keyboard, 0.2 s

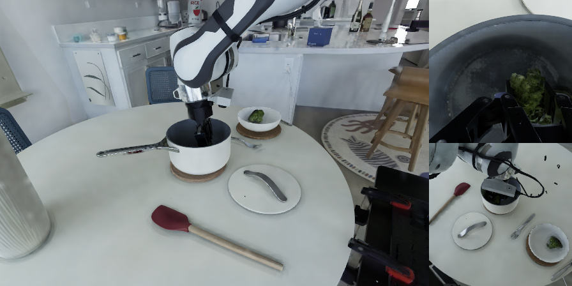R -26 384 596, 17 98 -13, -14 -11 -98, 33. Camera 445, -1 51 86, 100 2 0

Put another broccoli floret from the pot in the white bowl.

> d4 r43 w13 x33
